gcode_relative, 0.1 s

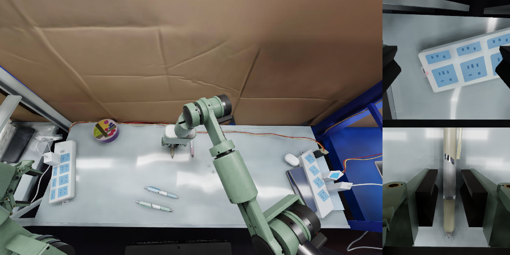R 590 16 22, 18 20 -96, 3 -98 -20, 20. L 414 452 87, 1 0 -100, 100 1 1, 75. Camera 332 -40 654, 47 -3 -88, -2 -100 2

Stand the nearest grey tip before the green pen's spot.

T1 G91 G1 X-0.6 Y-0.2 Z6.5 A0.0 B0.0 C0.0 S21.7
